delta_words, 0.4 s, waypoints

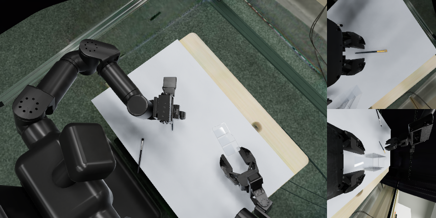R 281 1272 189, -37 36 85, 90 -8 43, 60. L 46 1276 342, 14 98 14, 99 -13 -8, 37. Camera 1325, 0 96 28, 100 0 0

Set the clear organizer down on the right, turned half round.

R right 9 down 4 away 2 tipnear 1 ccw 5 tipleft 4 close 15 L down 9 away 6 tipnear 3 ccw 5 tipleft 6 close 1
